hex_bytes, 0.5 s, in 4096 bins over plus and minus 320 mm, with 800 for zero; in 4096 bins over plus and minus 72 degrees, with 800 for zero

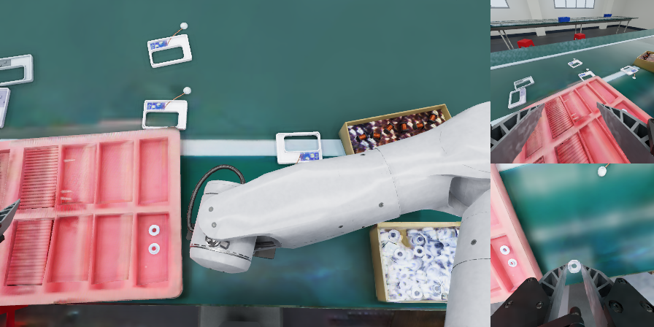R -22 743 78, 1 100 -1, 98 -1 -22, 20. L -399 635 148, 36 56 75, 90 -1 -43, 83. Camera 831, 0 95 30, 100 0 0

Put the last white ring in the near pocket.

7014DF8617FB803557FDD800800800800800800000
